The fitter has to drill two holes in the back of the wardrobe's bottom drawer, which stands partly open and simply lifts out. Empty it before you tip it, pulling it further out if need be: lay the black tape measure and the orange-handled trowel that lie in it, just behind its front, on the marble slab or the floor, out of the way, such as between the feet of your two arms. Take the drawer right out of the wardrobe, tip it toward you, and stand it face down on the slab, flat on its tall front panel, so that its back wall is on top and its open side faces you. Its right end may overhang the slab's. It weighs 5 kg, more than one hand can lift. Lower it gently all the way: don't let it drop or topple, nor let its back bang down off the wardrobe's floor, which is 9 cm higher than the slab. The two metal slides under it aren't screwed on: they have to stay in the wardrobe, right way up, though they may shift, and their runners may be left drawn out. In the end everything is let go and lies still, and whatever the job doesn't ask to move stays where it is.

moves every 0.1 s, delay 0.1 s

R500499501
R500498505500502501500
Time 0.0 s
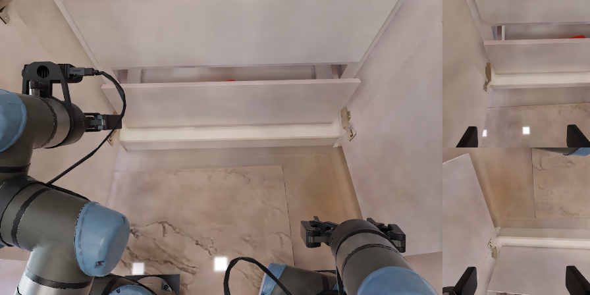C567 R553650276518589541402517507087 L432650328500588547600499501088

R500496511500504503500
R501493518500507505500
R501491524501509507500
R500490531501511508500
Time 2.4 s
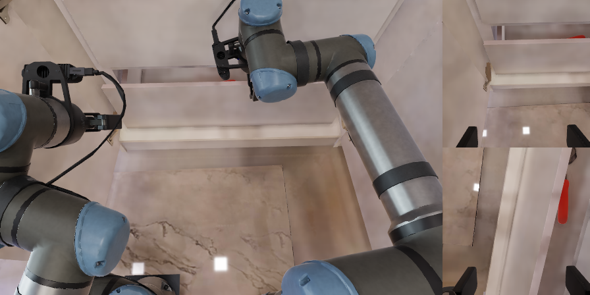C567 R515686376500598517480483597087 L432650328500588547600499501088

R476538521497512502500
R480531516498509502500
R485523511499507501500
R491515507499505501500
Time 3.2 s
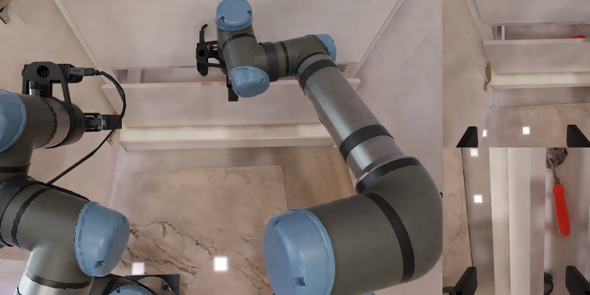C567 R505702384500599514498486599087 L432650328500588547600499501088

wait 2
R500506500
R499511500
R499515500
R499516500
R500516500
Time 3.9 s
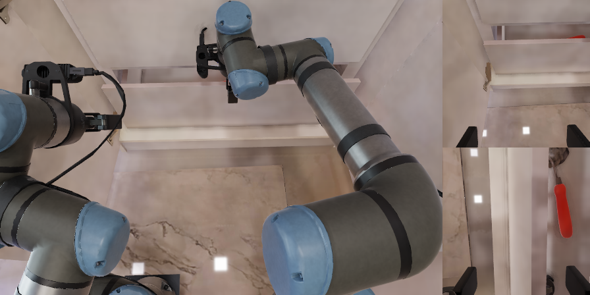C567 R505705384500599514498486599087 L432650328500588547600499501088

R500516500
R499516500
R499516500
R499515498
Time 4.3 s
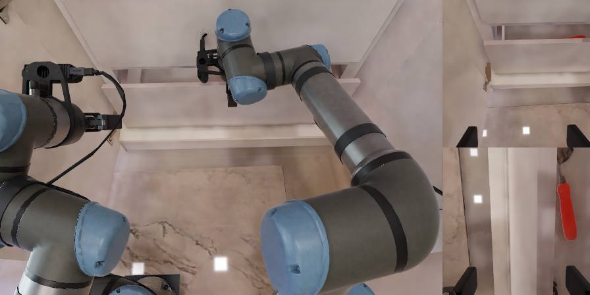C567 R505711384500599514498486599087 L432650328500588547600499501088

R500513496
R500508493
R499505492
R499501490
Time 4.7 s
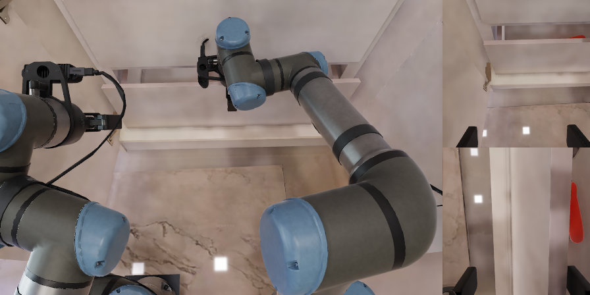C567 R505715383500599513498487599087 L432650328500588547600499501088

R499500490
R500499487
R499500485
R499500483
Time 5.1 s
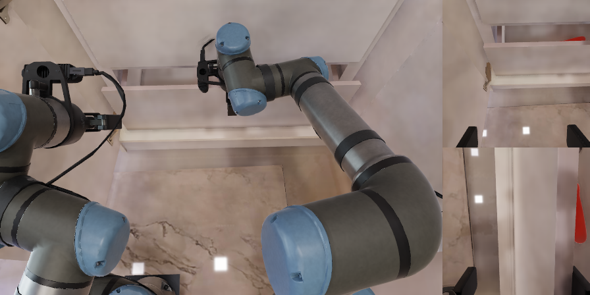C567 R505715379500599513498487599087 L432650328500588547600499501088

R499500483
R500500483
R500500483
R500501483
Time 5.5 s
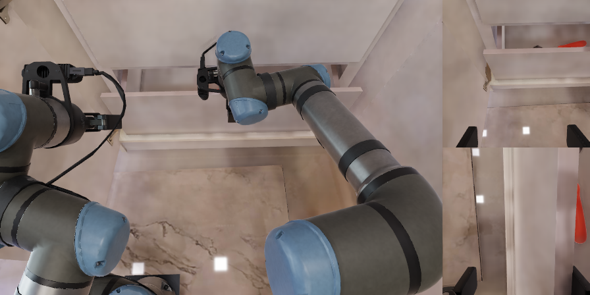C567 R505715374500599514498486599087 L432650328500588547600499501088

R499501483
R499501483
R499501483499499500500
R500500483
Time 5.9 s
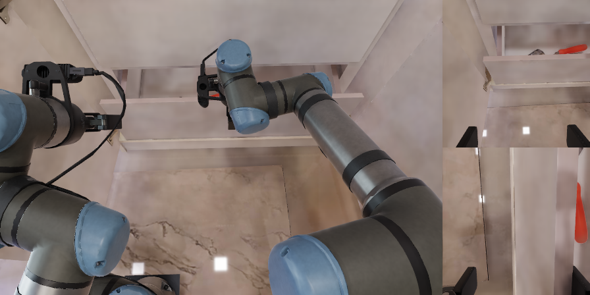C567 R505715368500599514498486599087 L432650328500588547600499501088

R500501483
R499501483
R499501483
R499501483
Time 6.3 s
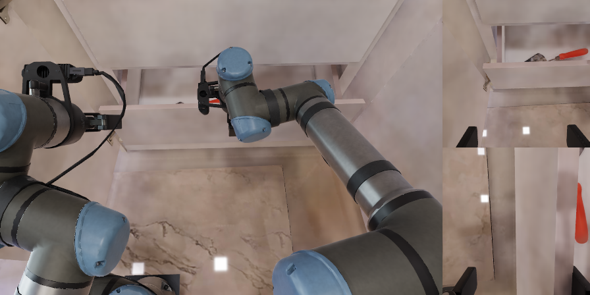C567 R505715363499599513498487599088 L432650328500588547600499501088

R500501483499500500500
R499500484
R499500483
R499501482
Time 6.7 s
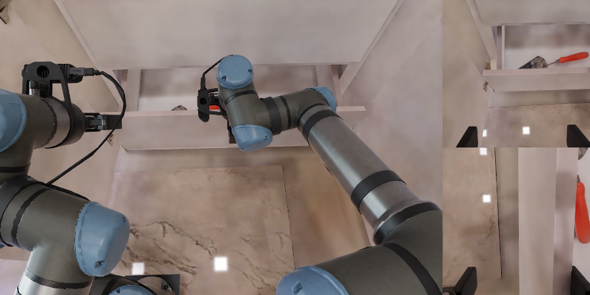C567 R506716357499599512498488599087 L432650328500588547600499501088

R500501483
R500501483
R500501483499500500500
R499501483
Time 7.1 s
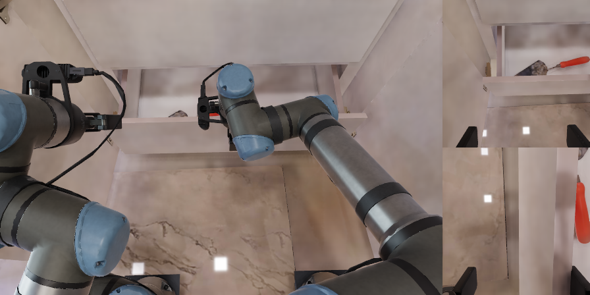C567 R506716352499599512498488599088 L432650328500588547600499501088

R499501483
R499501482
R500501482
R500501482
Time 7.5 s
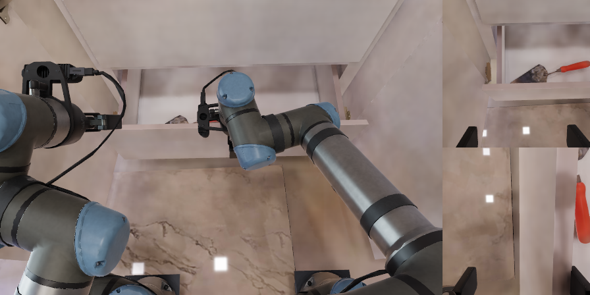C567 R506716346499599512498488599088 L432650328500588547600499501088

R500502483499500500500
R499502483
R499502484
R499501484
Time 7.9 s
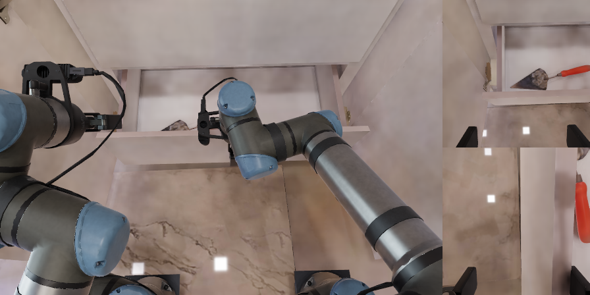C567 R506716341499599511498489599088 L432650328500588547600499501088

R500500487
R500498494
R500496501
R499485504
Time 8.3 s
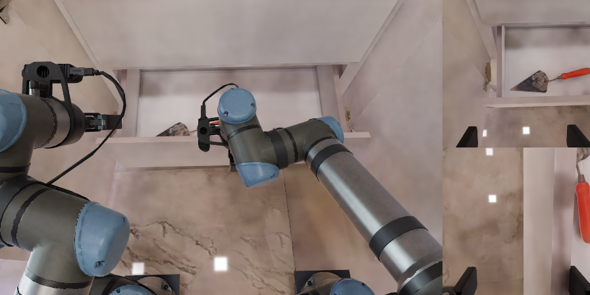C567 R506716338499599511498489599087 L432650328500588547600499501088

R500476504
R492464509498498500500
R485458517498496500500
R474460526497493499489
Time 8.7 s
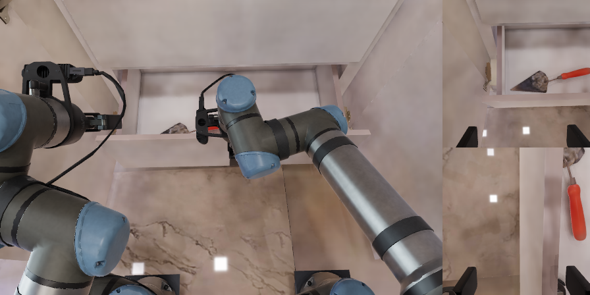C567 R505707340499600510497490599087 L432650328500588547600499501088

R469466529497491499489
R465470531496490499482
R466469531496491500492
R466470530496491500487
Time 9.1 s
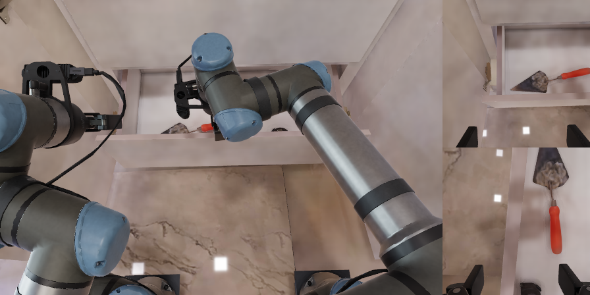C567 R493694350500600505486495599073 L432650328500588547600499501088

R466470531496491500493
R472477524497492499491
R479482519497494500500
R490492508499497500500
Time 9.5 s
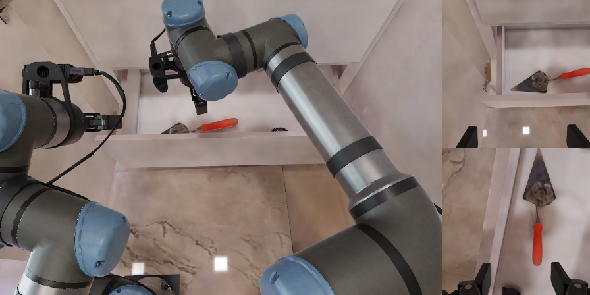C567 R482684360500600501476499597062 L432650328500588547600499501088

R496496504
hold
hold
hold
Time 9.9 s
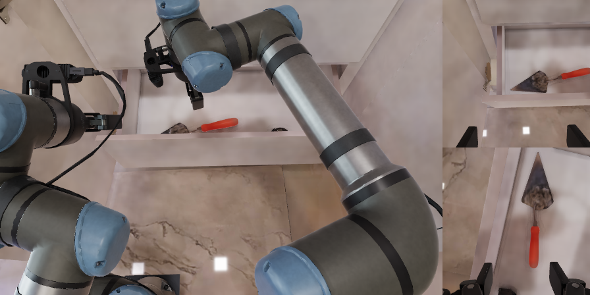C567 R480683361500600500474500597060 L432650328500588547600499501088

R499508504
R498533515499499500500
R497569528498498500500
R498601535497497500500
R501620534497496500500
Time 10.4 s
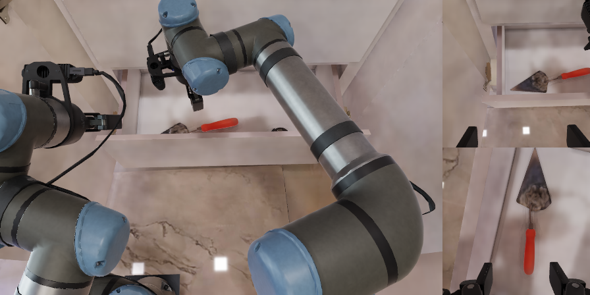C567 R478697368500600499473501596060 L432650328500588547600499501088

R504625527497496500500
R508618517497496500500
R509597508497497500500
R507565502
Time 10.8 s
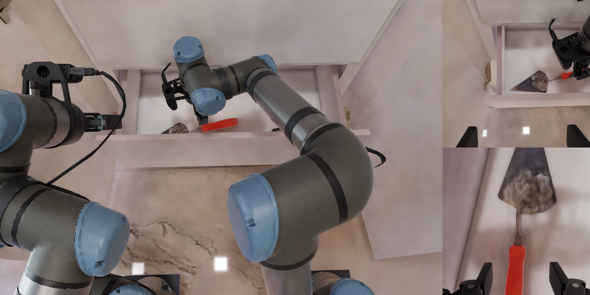C567 R479740377500600496468504595060 L432650328500588547600499501088

R504530500
R501508500
R501501500
hold
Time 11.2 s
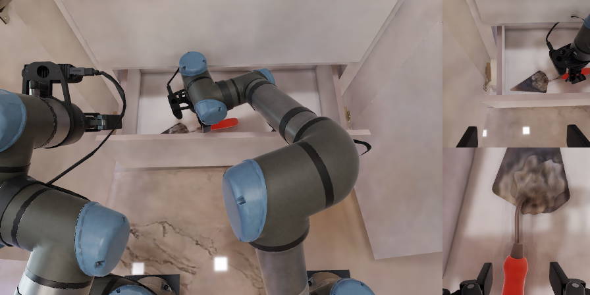C567 R481751377500600495467505594060 L432650328500588547600499501088

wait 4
R497505498499500504500
R494509497497500508500
R491512496497500510500
R491511496498500508500
R491511496499500506500
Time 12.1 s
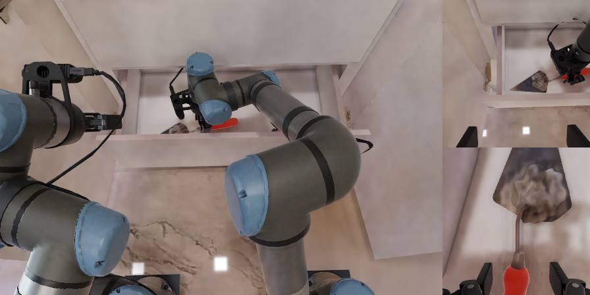C567 R479754376491599491467505594060 L432650328500588547600499501088

R491511496498500506500
R491511496498500506483
R491511496498500506483
R492511496499500504471
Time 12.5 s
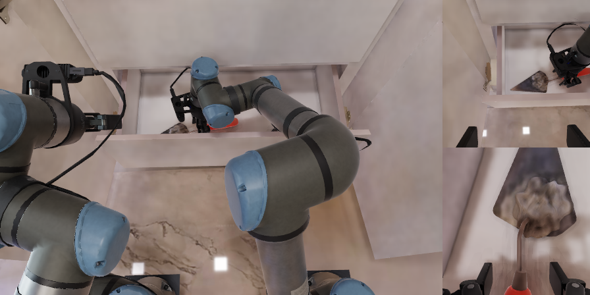C567 R475758374484598489466505594053 L432650328500588547600499501088

R492512497499500503485
R494508497500500501475
R495505498500500501485
R497502498500500500470
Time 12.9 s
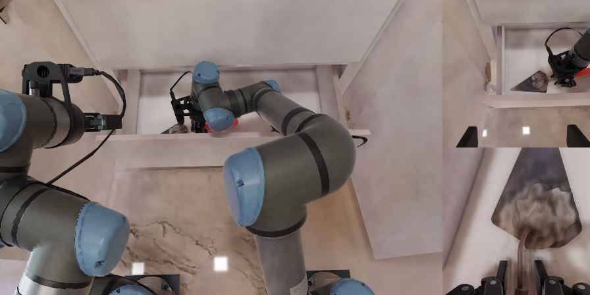C567 R473762373481597488466505594025 L432650328500588547600499501088

R498501500500500500481
R499494500500500500483
R499488500500500500493
R499474500500500500493
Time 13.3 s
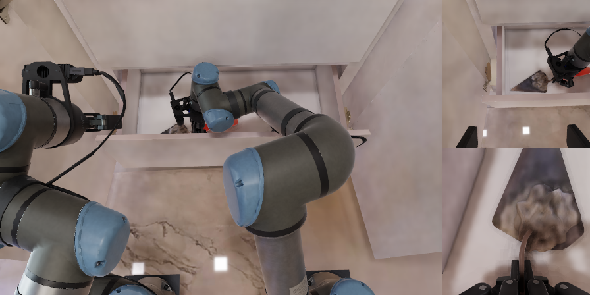C567 R473762373481597488466505594006 L432650328500588547600499501088

R499463501500500500493
R499447501
R499438501
R499432502
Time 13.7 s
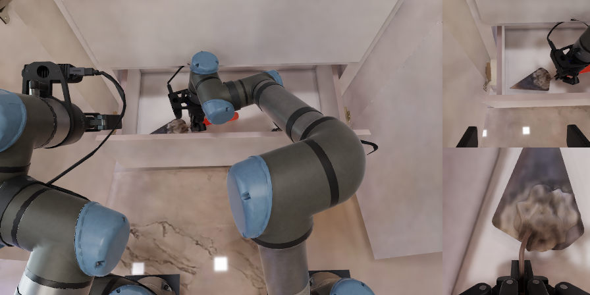C567 R473748372481597487466506594006 L432650328500588547600499501088

R499432501
R499432501
R499431501
R499431501
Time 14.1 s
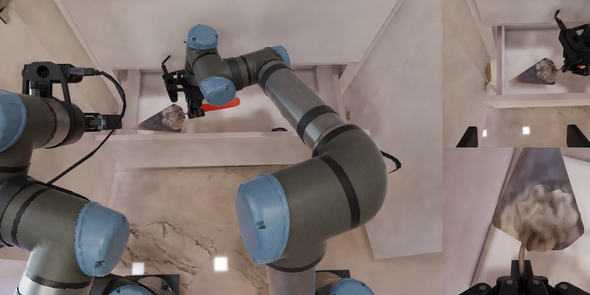C567 R473724373481597487466506594006 L432650328500588547600499501088

R499432501
R502433494501499500493
R504434488501497500493
R511442472501493500493
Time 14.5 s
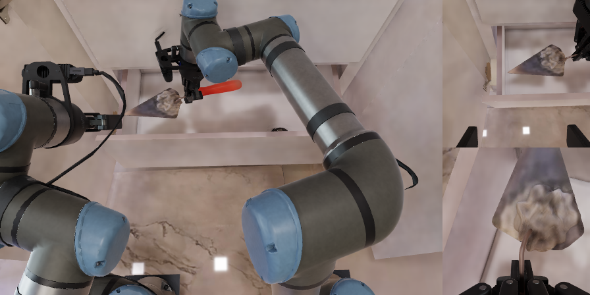C567 R473701372481597487466506594006 L432650328500588547600499501088

R514450462501491500493
R519458452501489500493
R520460451500488500493
R517469458500490500493
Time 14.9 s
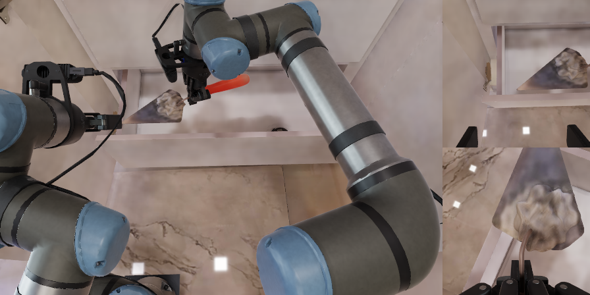C567 R479683358482597485455505589006 L432650328500588547600499501088

R513475467500492500493
R507487483501496500493
R504493493
hold
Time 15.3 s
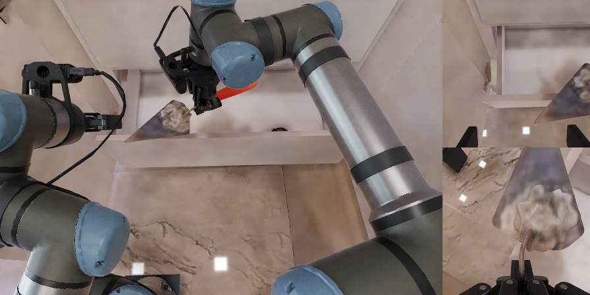C567 R483676348484597484447505585006 L432650328500588547600499501088

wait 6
R500501496500499499493
R503504485502495499493
R506510469504488498493
R510516453506482498493
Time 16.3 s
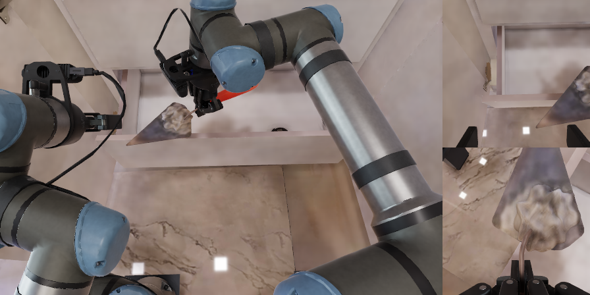C567 R485676345485598485444504583006 L432650328500588547600499501088

R514522443507477497493
R518527436508474496493
R522532433508473496493
R524535434508474496493
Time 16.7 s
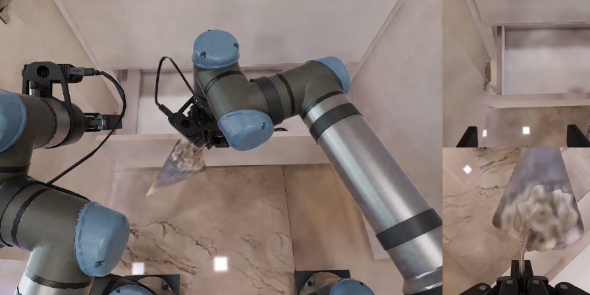C567 R491684325492599491423500564007 L432650328500588547600499501088

R524536438507475496493
R522533447506478495493
R518527459504483496493
R512518475502490498493
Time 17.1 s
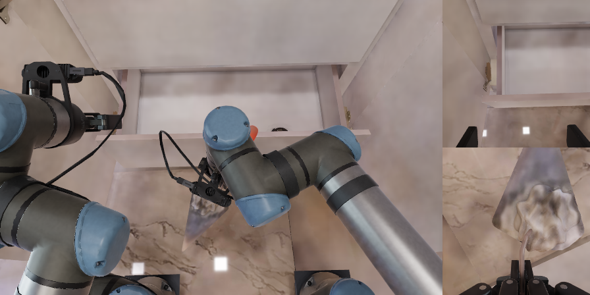C567 R500696304499600498408499538007 L432650328500588547600499501088

R505509489501495499493
R501503497
hold
hold
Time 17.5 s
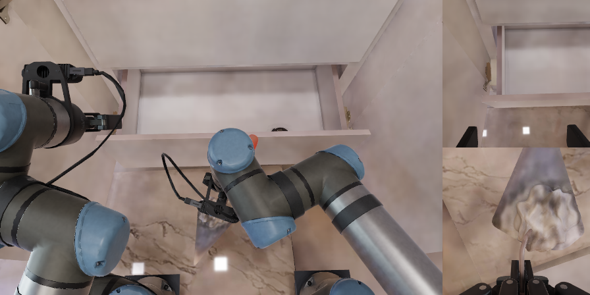C567 R503699300500600500405500532007 L432650328500588547600499501088

hold
R498505498500498500493
R492515497499494499493
R484531493498488499493
R477547488498481498493
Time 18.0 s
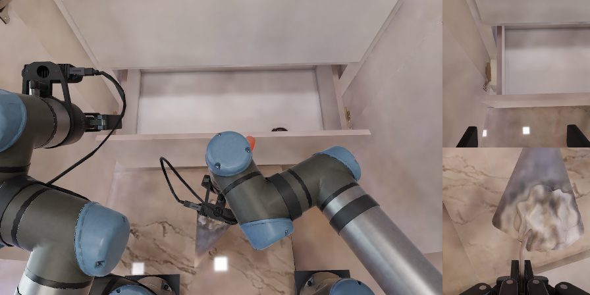C567 R502701299500600500405500530007 L432650328500588547600499501088

R473561479497475497493
R471572469497469496493
R473581458496465496493
R478586446496462496493
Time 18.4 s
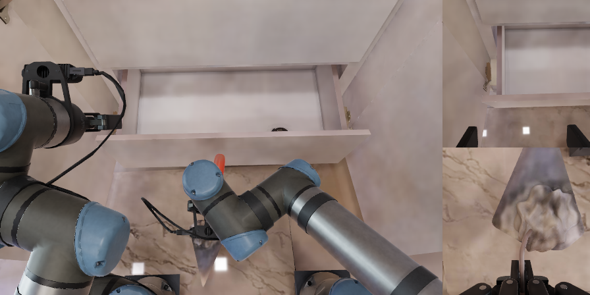C567 R492725291505600497400505496007 L432650328500588547600499501088

R487587436496460495493
R497585428496459494493
R509580424495459494493
R520572423495459494493
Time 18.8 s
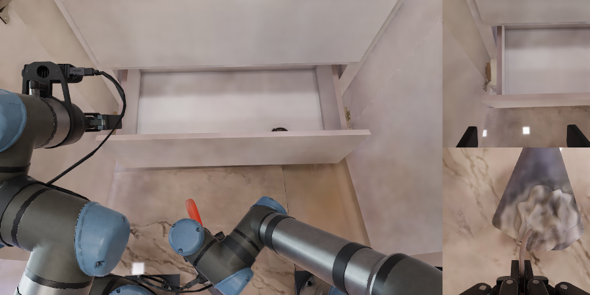C567 R489756267513599497415509448007 L432650328500588547600499501088

R531562426495461495493
R538552432496463495493
R542541441496467495493
R541531451497470495493
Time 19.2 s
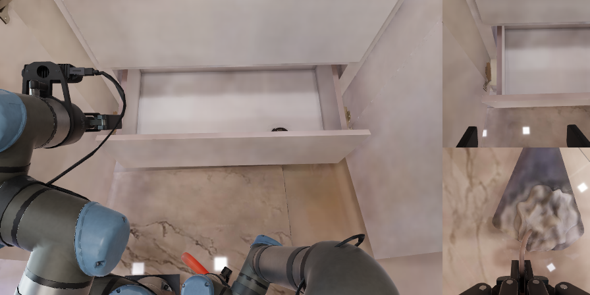C567 R501778242520598499450510414007 L432650328500588547600499501088

R537522461497476496493
R529514473498482497493
R519508484499489498493
R508503494500495499493
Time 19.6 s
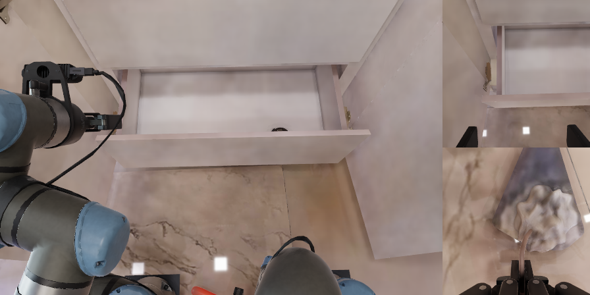C567 R513786229525597503477509403007 L432650328500588547600499501088

R502501498
hold
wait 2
R500505500
R500511500
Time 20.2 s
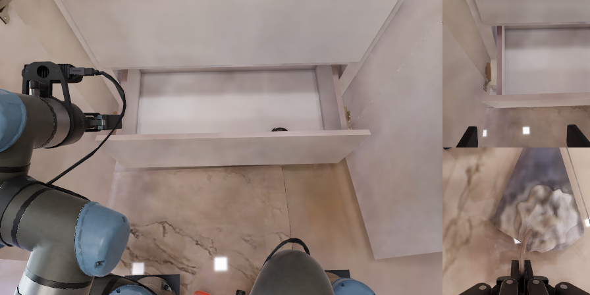C567 R515786228525597504480509402007 L432650328500588547600499501088

R500515500
R500515500
R500510500500500500525
R500507500500500500525
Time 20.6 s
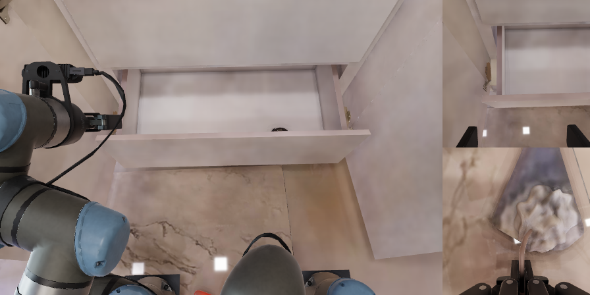C567 R515791228525597504480509402007 L432650328500588547600499501088

R500503500500500500525
R500502500500500500515
R500487500
R500473501
